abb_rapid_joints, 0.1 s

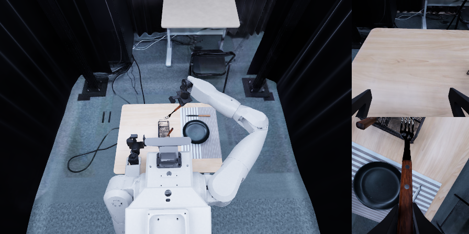R joints -82 -40 83 94 -6 -27 86, 591 -71 317, -8 19 -98, 90 43 1, 16. L joints -31 2 4 -126 4 27 0, 448 252 120, 93 2 -37, 2 -100 0, 89. Camera -145 -33 1453, 49 0 -87, -2 -100 -1
T_ROB_R: MoveAbsJ [-82.4,-40.1,82.7,94.1,-5.6,-27.3,86.3], vmax, fine, tool0;
T_ROB_R: g_MoveTo 16.0;
T_ROB_L: MoveAbsJ [-30.5,2.4,3.6,-125.9,3.7,27.3,0.3], vmax, fine, tool0;
T_ROB_L: g_MoveTo 89.2;

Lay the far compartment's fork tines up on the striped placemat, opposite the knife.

T_ROB_R: MoveAbsJ [-79.9,-46.3,79.6,97.2,-11.0,-25.0,85.5], vmax, fine, tool0;
T_ROB_R: g_MoveTo 0.0;
